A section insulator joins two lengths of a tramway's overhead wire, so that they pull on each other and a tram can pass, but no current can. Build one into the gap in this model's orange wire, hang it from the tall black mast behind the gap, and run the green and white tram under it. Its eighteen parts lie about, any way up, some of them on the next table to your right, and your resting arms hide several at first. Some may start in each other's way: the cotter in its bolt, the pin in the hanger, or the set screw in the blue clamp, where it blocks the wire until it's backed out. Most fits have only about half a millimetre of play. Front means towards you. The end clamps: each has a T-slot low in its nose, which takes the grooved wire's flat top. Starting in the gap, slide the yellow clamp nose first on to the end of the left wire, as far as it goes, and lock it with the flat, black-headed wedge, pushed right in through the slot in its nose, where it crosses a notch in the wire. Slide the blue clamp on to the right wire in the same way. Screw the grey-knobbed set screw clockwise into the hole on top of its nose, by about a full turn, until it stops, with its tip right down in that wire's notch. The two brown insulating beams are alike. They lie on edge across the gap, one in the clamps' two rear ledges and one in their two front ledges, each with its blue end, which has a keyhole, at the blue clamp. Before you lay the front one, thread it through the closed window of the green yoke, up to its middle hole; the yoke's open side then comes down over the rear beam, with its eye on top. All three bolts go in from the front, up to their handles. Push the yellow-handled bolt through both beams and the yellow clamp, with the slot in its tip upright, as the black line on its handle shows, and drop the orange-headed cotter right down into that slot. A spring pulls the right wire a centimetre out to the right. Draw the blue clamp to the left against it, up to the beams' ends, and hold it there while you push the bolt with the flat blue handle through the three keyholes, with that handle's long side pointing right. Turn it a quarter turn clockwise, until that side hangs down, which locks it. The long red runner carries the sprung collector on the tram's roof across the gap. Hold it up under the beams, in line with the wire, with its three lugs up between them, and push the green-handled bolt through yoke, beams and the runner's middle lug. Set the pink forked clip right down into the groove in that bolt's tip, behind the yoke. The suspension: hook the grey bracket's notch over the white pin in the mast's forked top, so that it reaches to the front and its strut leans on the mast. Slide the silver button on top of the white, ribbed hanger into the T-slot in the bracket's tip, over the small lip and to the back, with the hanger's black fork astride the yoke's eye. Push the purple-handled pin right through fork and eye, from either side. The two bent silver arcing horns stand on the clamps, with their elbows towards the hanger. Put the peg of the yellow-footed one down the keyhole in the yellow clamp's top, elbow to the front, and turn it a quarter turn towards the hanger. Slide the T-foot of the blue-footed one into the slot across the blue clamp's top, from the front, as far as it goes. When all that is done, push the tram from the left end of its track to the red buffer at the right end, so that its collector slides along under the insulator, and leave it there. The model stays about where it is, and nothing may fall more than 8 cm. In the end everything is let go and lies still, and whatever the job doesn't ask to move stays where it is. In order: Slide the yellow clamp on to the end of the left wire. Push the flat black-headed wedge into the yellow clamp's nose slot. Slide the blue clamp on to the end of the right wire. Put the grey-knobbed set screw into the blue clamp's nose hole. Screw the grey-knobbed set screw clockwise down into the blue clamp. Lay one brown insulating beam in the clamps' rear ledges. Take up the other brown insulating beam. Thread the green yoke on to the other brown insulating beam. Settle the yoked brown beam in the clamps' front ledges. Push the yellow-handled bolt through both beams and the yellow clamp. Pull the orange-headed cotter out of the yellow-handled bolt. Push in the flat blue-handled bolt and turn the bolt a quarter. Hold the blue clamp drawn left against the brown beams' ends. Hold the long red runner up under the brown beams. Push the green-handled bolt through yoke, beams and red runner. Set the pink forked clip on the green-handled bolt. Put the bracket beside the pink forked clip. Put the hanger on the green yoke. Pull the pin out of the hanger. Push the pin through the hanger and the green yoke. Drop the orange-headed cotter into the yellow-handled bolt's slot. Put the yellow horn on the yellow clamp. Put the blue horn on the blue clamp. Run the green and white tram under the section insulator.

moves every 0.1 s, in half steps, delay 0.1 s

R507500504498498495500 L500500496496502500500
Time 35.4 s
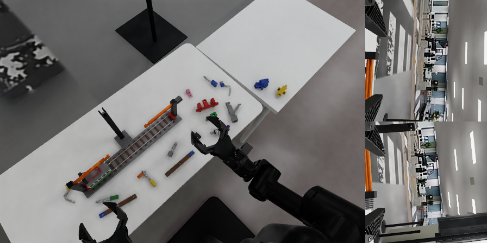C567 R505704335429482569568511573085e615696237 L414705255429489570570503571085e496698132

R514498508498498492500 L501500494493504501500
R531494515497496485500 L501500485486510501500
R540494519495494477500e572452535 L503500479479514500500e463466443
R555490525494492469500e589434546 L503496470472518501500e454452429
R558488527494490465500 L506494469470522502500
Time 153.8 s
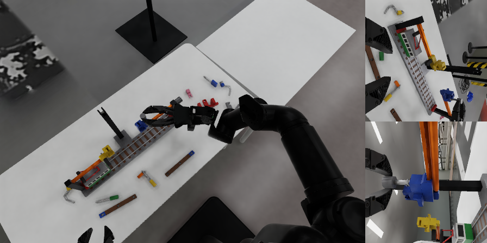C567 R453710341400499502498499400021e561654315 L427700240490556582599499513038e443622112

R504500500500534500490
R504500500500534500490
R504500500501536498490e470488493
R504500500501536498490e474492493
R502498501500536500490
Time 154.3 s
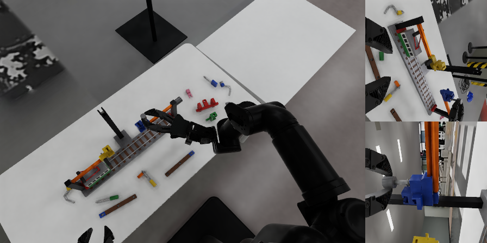C567 R454710341406499535465500406021e551650313 L427700240490556582599499513038e443622112

R502500501499536502490
R502500501500534500490
R500500500500536500490e481504489
R500500500500536500490e490508492
R501498503497538501490
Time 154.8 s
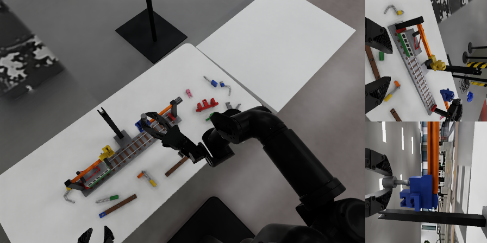C567 R454710341422498563437500422021e542650308 L427700240490556582599499513038e443622112

R502498501497538501490
R500498500499538502490e481520480
R500500500500536500490e487526482
R501500503499538502490
R502500501499538502490
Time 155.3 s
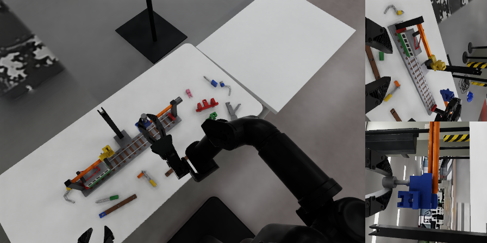C567 R454710341447499585415500447021e536654303 L427700240490556582599499513038e443622112

R500500500499538502490
R499500502499538502490e484538466
R499500502499522502490e498530483
R503500504499508502490
R504500505
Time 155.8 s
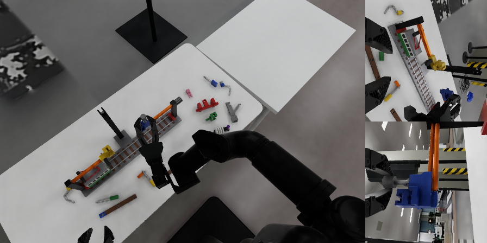C567 R454710341471499596404499471021e531660296 L427700240490556582599499513038e443622112

R503500504
R503498504
R503498504
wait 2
R499500502
R497500501
R496500500500498500517
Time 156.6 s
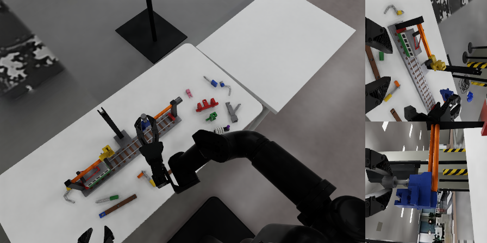C567 R454710342472498596404499472021e531660296 L427700240490556582599499513038e443622112

R496500498500498500517e510508503
R496500498500500500516e510508503
R500502500499502502508
hold
hold
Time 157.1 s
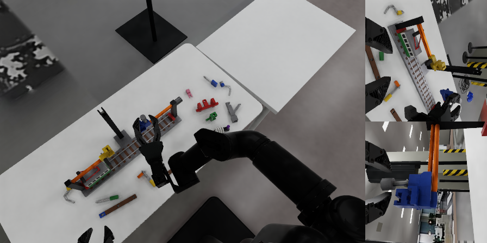C567 R454710342472498596404499472037e532661296 L427700240490556582599499513038e443622112

hold
hold
R499500502500482500500
R499500502500466500500
R508502507501464498500
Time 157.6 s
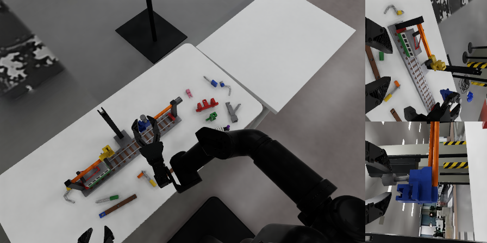C567 R453710341463498593407499463037e534661298 L427700240490556582599499513038e443622112

R504502502500462500500
R504500502500462500500e569492545
R506500506501462498500e571492541
R508502507498464499500
R504500502500462500500
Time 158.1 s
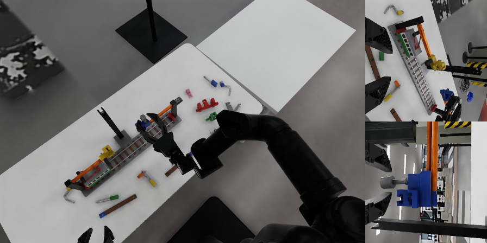C567 R453710341433498574426499433037e549658309 L427700240490556582599499513038e443622112

R504500505500462500500
R506500506500464500500
R505500507500464500500
R505500507503464499500
R507498508503464499500
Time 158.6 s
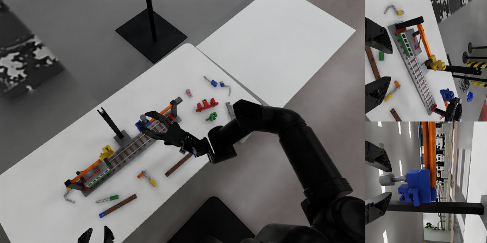C567 R452711340411498546454499411037e560655314 L427700240490556582599499513038e443622112

R505498507502464501500
R504498509502464501500
R505498507500464500500
R504498509500464500500
R502498508502464501500
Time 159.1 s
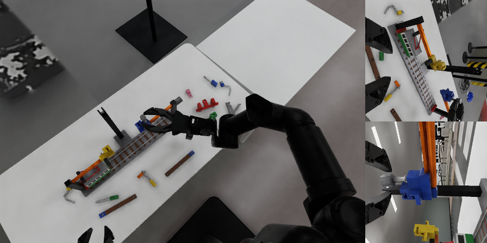C567 R452711339401498512488499401037e567657315 L427700240490556582599499513038e443622112

R501498510502464501500
R501498510502464501500
R498496508502464501500
R498498508502464501500
R499498511502482501500
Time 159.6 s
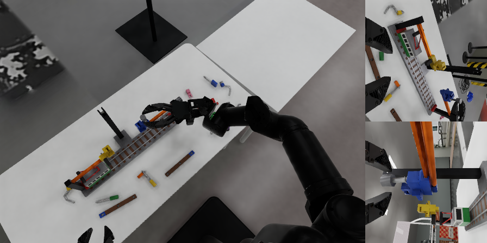C567 R453711339403498475525499403037e564664311 L427700240490556582599499513038e443622112

R498500512
R502502505
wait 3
R502500501
R503502499
R503502499
R504502497
R503500499500500500463
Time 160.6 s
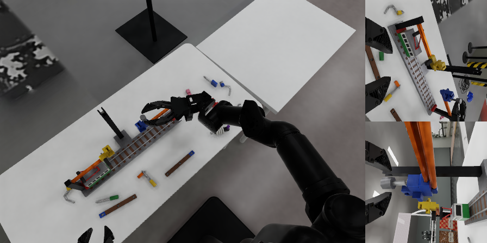C567 R453711340404498471529500404037e560668308 L427700240490556582599499513038e443622112

R502500501500500500463
R500500500500500500470
R500500500500500500480
R500500500500500500480
R500500500500500500480
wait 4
R500500500502514501490
R498502499502530501490
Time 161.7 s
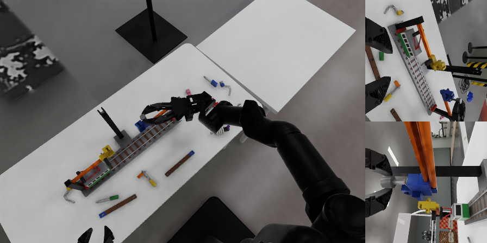C567 R453711340404498473527501404021e561667309 L427700240490556582599499513038e443622112

R503500499498536499490
R503500499498536499490
R502502496498534499490
R504502497498534499490
R503500499498534499490
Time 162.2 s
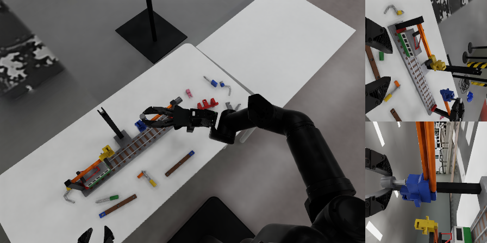C567 R453711341400498505495501400021e567659314 L427700240490556582599499513038e443622112

R503502499499536502490
R501502498499536502490
R501502498500536500490
R501502498500534500490
R500502500500534500490
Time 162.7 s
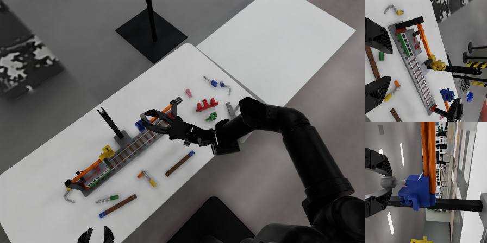C567 R453711341408497538462501408021e562656314 L427700240490556582599499513038e443622112

R500502500498536499490
R500502500498536499490
R500500500500536500490
R500500500500536500490
R500500500499536502490
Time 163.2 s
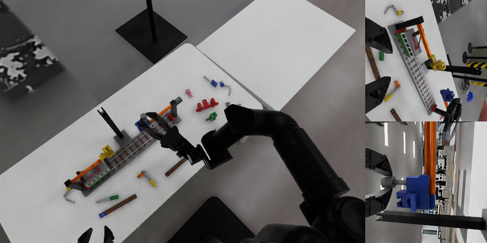C567 R453711342425497566434501425021e552656311 L427700240490556582599499513038e443622112

R502500501499538502490
R501500503500538500490
R501500503500538500490
R501500503502538501490
R502500501501538503490
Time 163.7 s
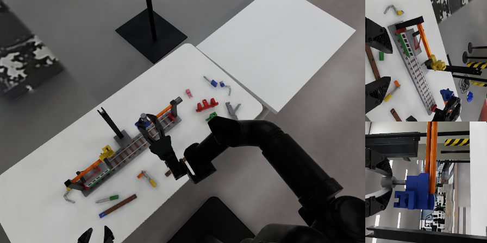C567 R454711342450497587413500450021e541660304 L427700240490556582599499513038e443622112

R502500501499538502490e474536460
R501500503500538500490e476540457
R503502504499538502490
R504500505499538502490
R503500504499524502490
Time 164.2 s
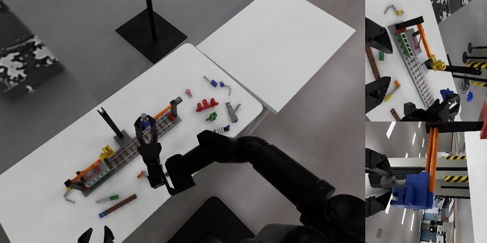C567 R454711342480496598402501480021e533668293 L427700240490556582599499513038e443622112

R508504507495512504490
R503500504
hold
hold
R501500503500500500517
R501500503500500500517
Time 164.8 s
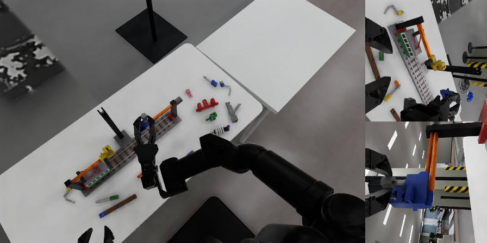C567 R454711342488497599401499488022e533673289 L427700240490556582599499513038e443622112

R502500501500500500516
R500500500500500500508
hold
hold
hold
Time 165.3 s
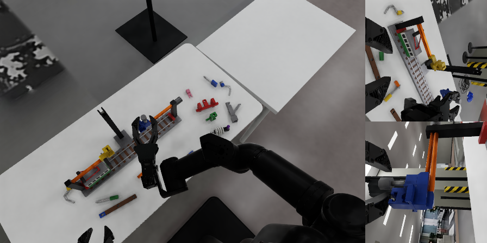C567 R455711343488497599401500488037e535673290 L427700240490556582599499513038e443622112

hold
R498498499501484498500
R498498499499468497500
R503500504499460497500
R500498500500458500500e574490557
R501500498499460502500e574492548
R504504500497462501500
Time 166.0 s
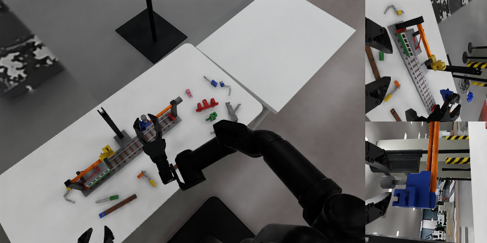C567 R453711343459496591409500459037e547669302 L427700240490556582599499513038e443622112

R501502498497462501500
R504500502498462499500
R503500499500462500500
R504500502500462500500
R504502502500460500500
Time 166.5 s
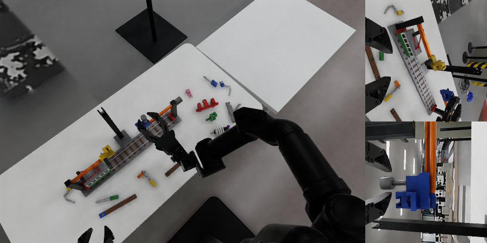C567 R453711342430497571429499430037e562666310 L427700240490556582599499513038e443622112

R506500506500462500500
R506502506500464500500
R504500505500462500500
R504500505500462500500
R505500507500464500500
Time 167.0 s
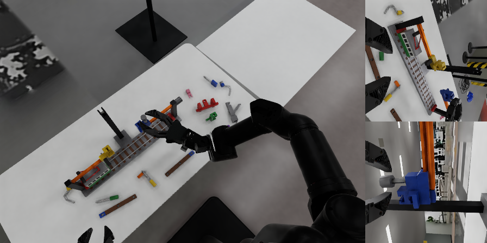C567 R452711341410498544456497410037e572663313 L427700240490556582599499513038e443622112

R505500507500464500500
R504500509500464500500
R503500511500464500500
R502500508500464500500
R501500507502464501500
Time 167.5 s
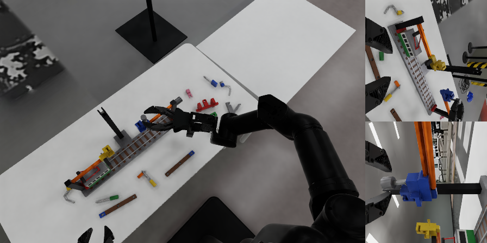C567 R453711341400498506494496400037e574663313 L427700240490556582599499513038e443622112

R500500504501464503500
R500500509500480500500
R499502511
hold
hold
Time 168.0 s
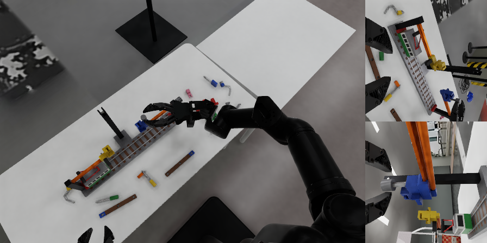C567 R453711341401497487513496401037e570666311 L427700240490556582599499513038e443622112

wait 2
R499500497
R500500496
R499500493502500501500
R501502494
R502504496502500501463
R502504496500500500463
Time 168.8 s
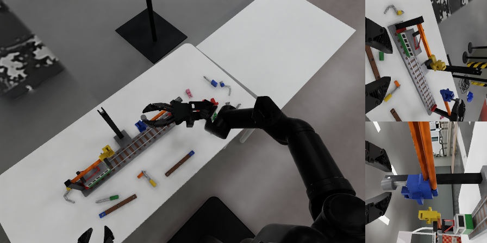C567 R453711341401497487513497401034e570666311 L427700240490556582599499513038e443622112

R501504498500500500470
R501502498501500498480
R503504499501500498480
R501502498500500500480
hold
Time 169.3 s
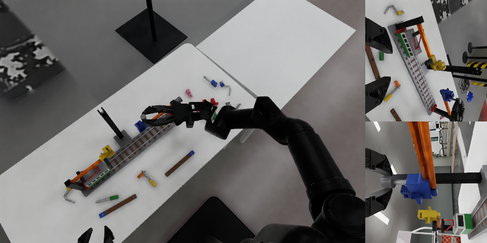C567 R453711340401497487513497401021e570666311 L427700240490556582599499513038e443622112

hold
hold
hold
R502502501500516500490
R503502504498532499490
R505504498498538499490
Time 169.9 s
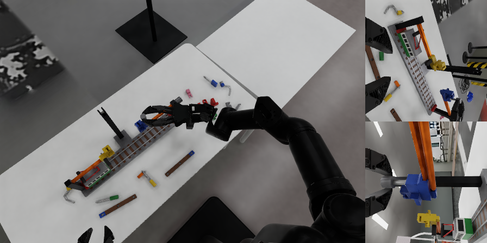C567 R453711341400496495505498400021e571666312 L427700240490556582599499513038e443622112

R505504498498538499490
R505502498498538499490
R504502497498538499490
R504502497500538500490
R504504497499538502490
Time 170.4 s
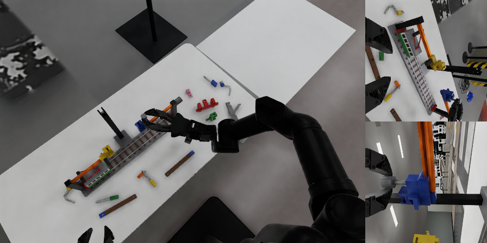C567 R453711341405496531469497405021e574663313 L427700240490556582599499513038e443622112

R503504499499538502490
R501504498498538499490
R501504498498538499490
R501504498500538500490
R501504498500538500490
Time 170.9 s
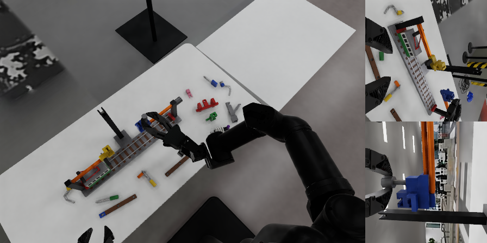C567 R454711342421496562439497421021e566665311 L427700240490556582599499513038e443622112

R501504498500538500490
R501504498499540502490
R501504498499540502490
R500504500498540499490
R500504500498540499490
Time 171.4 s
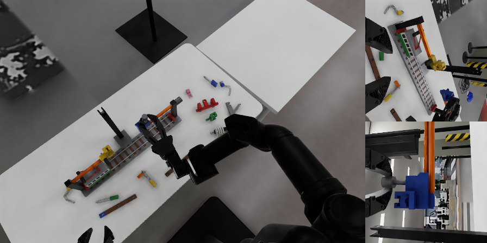C567 R455711342448495585415496448021e553670304 L427700240490556582599499513038e443622112

R500504500500538500490
R501504498500538500490
R501504498500540500490
R501504498499540502490e447532425
R502504501499524502490e472524451
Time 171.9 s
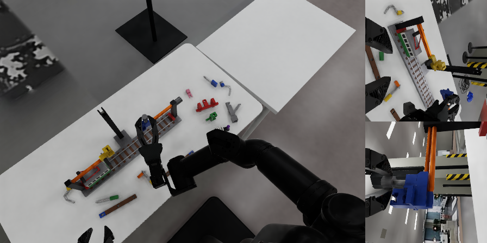C567 R455712342480494598402497480021e539674293 L427700240490556582599499513038e443622112

R502504501497508501490
hold
hold
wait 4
R501502498500500500518
R501502498500500500518
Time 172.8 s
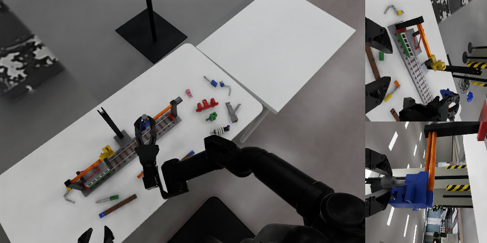C567 R455712342487495599401496487022e536677287 L427700240490556582599499513038e443622112

R500502500500500500516
R499498502500500500508
hold
hold
hold
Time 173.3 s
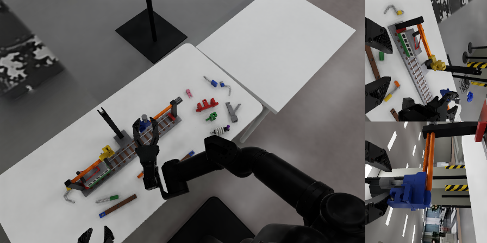C567 R455713342487496599401496487037e537677288 L427700240490556582599499513038e443622112

hold
R500498500501484498500
R498500499502468496500
R504504502501462498500
R499502497500460500500
R501502498500460500500e575494546
R504500502500460500500e575492541
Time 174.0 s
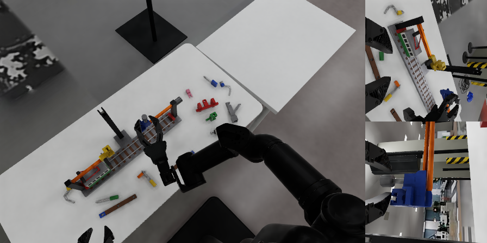C567 R454712341459494591409498458037e549674299 L427700240490556582599499513038e443622112

R508504502498462499500
R504502500500462500500
R502500501500462500500
R504500502500462500500
R505500503500462500500
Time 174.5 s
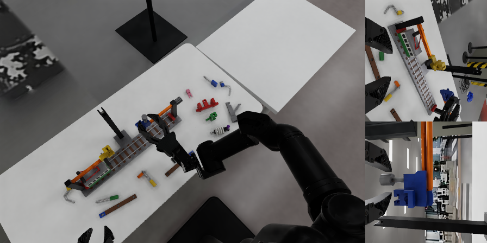C567 R453712341431494573427498431037e563671307 L427700240490556582599499513038e443622112

R505502503501464498500
R504500505501464498500
R505498507500462500500
R506500510502462501500
R506500510503464499500
